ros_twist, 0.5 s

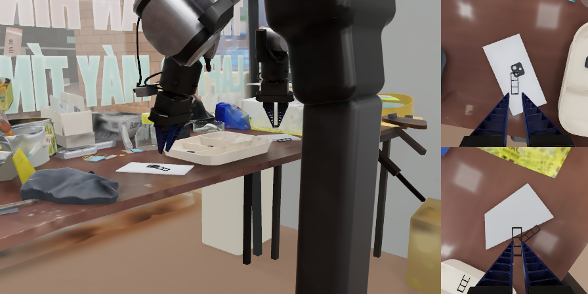R 274 -234 59, 13 -26 -96, -90 -45 0, 15. L 273 263 57, 36 3 -93, 14 -99 2, 23. Camera -508 952 285, 64 -74 -21, -76 -65 0

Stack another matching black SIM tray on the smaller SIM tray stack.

right_twist: {linear: {x: 0.005, y: 0.014, z: 0.011}, angular: {x: 0.00, y: 0.00, z: 0.24}}
right_gripper: {position: 0.009}
left_twist: {linear: {x: 0.005, y: 0.002, z: -0.014}, angular: {x: 0.00, y: 0.00, z: 0.00}}
left_gripper: {position: 0.023}
